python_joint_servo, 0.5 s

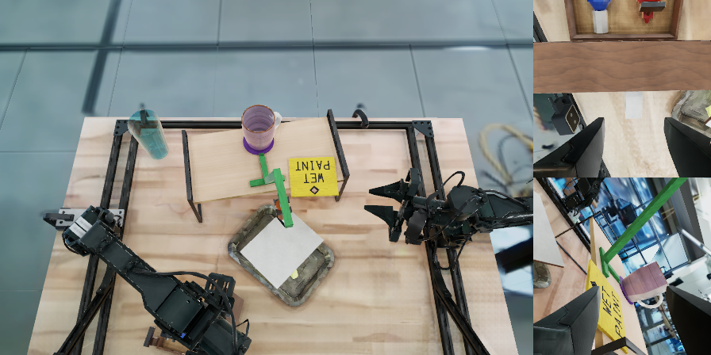R joints 8 4 6 -4 19 -62, 30 -227 223, 20 98 -2, 46 -8 88, 44. L joints -37 121 122 -83 -3 157, -246 106 206, -3 -17 -99, 98 -22 0, 39. Camera -312 4 1072, 43 1 -91, 1 -100 -1
right.servo_j([0.142, 0.075, 0.107, -0.076, 0.326, -1.078])
right.gripper.move(0.044)
left.servo_j([-0.652, 2.110, 2.125, -1.450, -0.058, 2.734])
left.gripper.move(0.039)

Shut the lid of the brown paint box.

right.servo_j([-0.357, 0.162, 0.045, 0.062, -0.273, -1.288])
